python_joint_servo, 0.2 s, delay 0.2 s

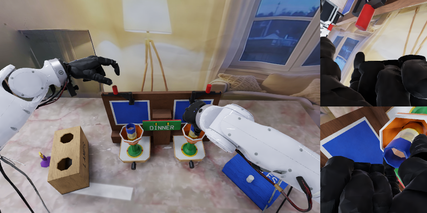R joints -43 -44 29 -110 -63 4 47, 500 -125 213, 0 0 -100, -98 -18 0, 29, tips -16 -128 181, -14 -171 183, -18 -134 104, -4 -136 98, 14 -135 95. L joints 45 -45 -61 -77 1 -24 -32, 570 167 378, -23 -94 -26, 97 -24 0, 38, tips 4 129 197, 6 179 186, 1 131 108, 14 131 99, 30 132 94. Camera 84 -9 723, 71 2 -70, 3 -100 0
right.servo_j([-0.743, -0.763, 0.513, -1.918, -1.104, 0.078, 0.827])
right.gripper.move(0.029)
right.move_thumb(-0.016, -0.128, 0.181)
right.move_index(-0.014, -0.171, 0.183)
right.move_middle(-0.018, -0.134, 0.104)
right.move_ring(-0.004, -0.136, 0.098)
right.move_little(0.014, -0.135, 0.095)
left.servo_j([0.777, -0.781, -1.059, -1.336, 0.022, -0.424, -0.558])
left.gripper.move(0.038)
left.move_thumb(0.004, 0.129, 0.197)
left.move_index(0.006, 0.179, 0.186)
left.move_middle(0.001, 0.131, 0.108)
left.move_ring(0.014, 0.131, 0.099)
left.move_little(0.030, 0.132, 0.094)

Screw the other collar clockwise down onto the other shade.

right.servo_j([-0.741, -0.859, 0.489, -1.921, -1.215, 0.295, 1.041])
right.gripper.move(0.000)
right.move_index(-0.014, -0.172, 0.183)
left.move_thumb(0.004, 0.128, 0.197)
